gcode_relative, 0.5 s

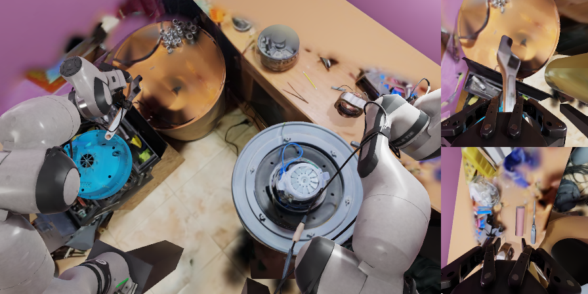R 812 -432 328, 19 -1 -98, -98 5 -19, 56. L 573 509 235, 6 0 -100, -5 -100 0, 34. Camera 356 -89 1283, 18 16 -97, 37 -92 -9

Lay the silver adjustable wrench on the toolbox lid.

T1 G91 G1 X0.0 Y0.0 Z0.0 A0.0 B0.0 C0.0 S55.9
T2 G91 G1 X-122.6 Y68.6 Z-2.8 A0.0 B0.0 C15.8 S0.0
